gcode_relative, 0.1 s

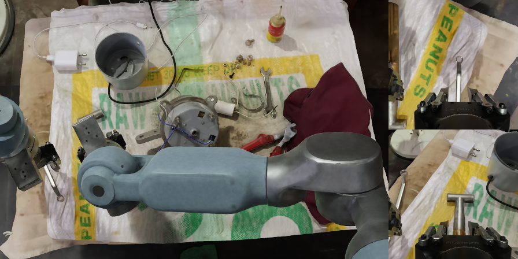R 428 203 20, 46 23 -86, 45 -89 1, 38. L 356 306 17, -3 -1 -100, -47 88 0, 36. Camera 121 5 1045, 30 -1 -95, -2 -100 0

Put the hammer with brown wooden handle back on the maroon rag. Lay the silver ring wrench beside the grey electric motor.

T1 G91 G1 X0.2 Y-0.1 Z5.6
T2 G91 G1 X0.9 Y0.4 Z5.0 A0.0 B0.0 C0.0 S36.1
